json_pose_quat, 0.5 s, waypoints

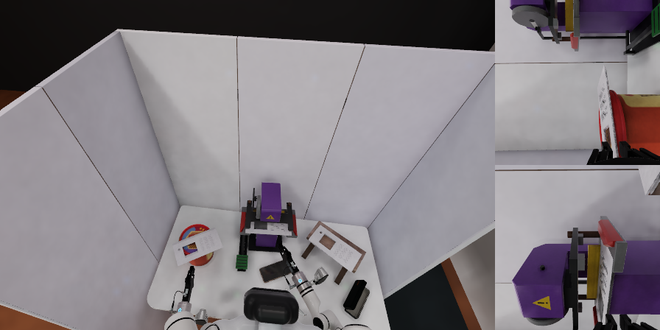R 403 -76 237, 88 48 0, 0 0 -100, 12. L 293 325 182, 100 1 0, 0 0 -100, 18. Camera -96 63 1319, 68 3 -73, 6 -100 1
{"right": {"position": [0.403, -0.076, 0.237], "rotation": [0.608, -0.609, 0.361, -0.361], "gripper": 0.012}, "left": {"position": [0.293, 0.325, 0.182], "rotation": [0.500, -0.503, 0.499, -0.498], "gripper": 0.018}}

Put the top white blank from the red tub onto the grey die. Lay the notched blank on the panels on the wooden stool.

{"right": {"position": [0.450, -0.050, 0.237], "rotation": [0.607, -0.606, 0.363, -0.364]}, "left": {"position": [0.338, 0.324, 0.168], "gripper": 0.019}}
